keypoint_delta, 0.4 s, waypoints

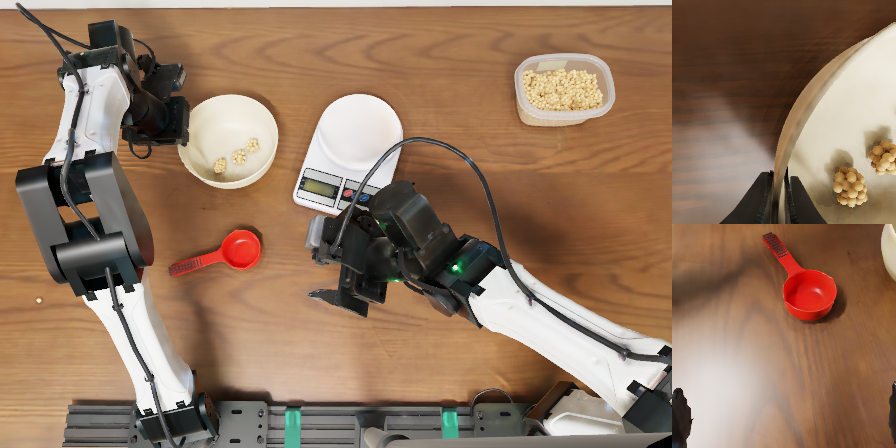R -23 761 196, -75 65 13, 17 0 99, 89. L -266 842 438, 23 96 15, 97 -22 -7, 4. Camera 905, -1 95 32, 100 1 0

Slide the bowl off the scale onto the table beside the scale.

R500500500499500496501500504 L495500499502498505511497505
